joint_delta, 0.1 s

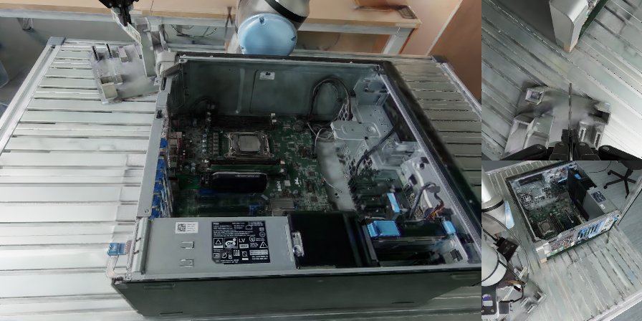R joints -2 -115 132 -108 -89 54, 126 -298 172, 0 0 -100, 59 -81 0, 1. Camera 753 -122 494, -62 10 -78, 6 99 8

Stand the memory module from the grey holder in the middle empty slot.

R506493500504500498499
